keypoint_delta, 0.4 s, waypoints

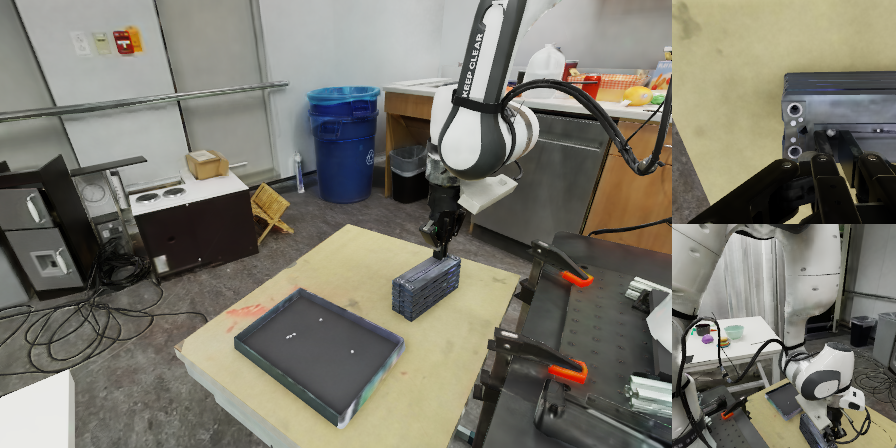R 209 419 641, 0 100 0, -77 0 -64, 14. Camera 398, -2 47 88, 100 4 0

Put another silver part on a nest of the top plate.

R502486500503501502496501496
